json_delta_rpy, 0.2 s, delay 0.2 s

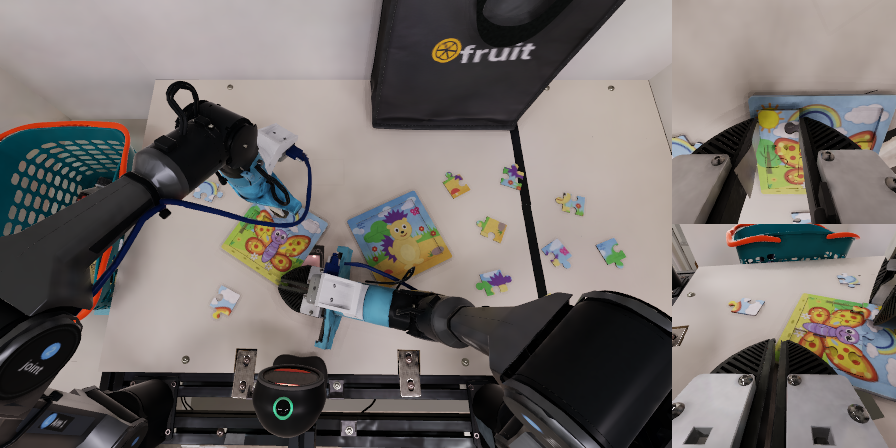R 194 63 21, 20 90 -38, 98 -21 1, 4. L 345 109 22, 2 -1 -100, -52 -86 0, 39. Camera 143 -26 585, 28 1 -96, 1 -100 -1

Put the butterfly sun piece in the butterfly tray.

{"right": {"rotation": {"roll": -0.1, "pitch": 0.2, "yaw": 0.0}}, "left": {"position": {"x": -1.6, "y": -1.0, "z": -1.9}, "rotation": {"roll": -0.2, "pitch": -0.2, "yaw": -0.3}, "grip": 0.35}}
